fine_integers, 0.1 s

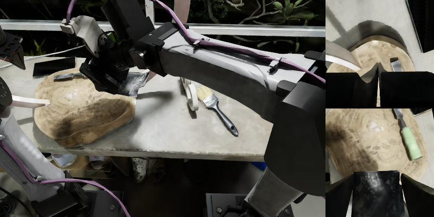R 309 175 190, 17 82 -54, 98 -17 6, 72. L 370 449 161, 6 35 -93, 98 -18 -1, 0. Camera -9 0 586, 49 2 -87, 2 -100 -1
30890,17463,18978,-17710,-15385,-10151,7159,37031,44855,16099,-22086,-18398,-4015,0

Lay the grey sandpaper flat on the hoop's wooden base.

30769,20300,17223,-16998,-16077,-9361,6056,37042,44858,16118,-22075,-18391,-4014,0
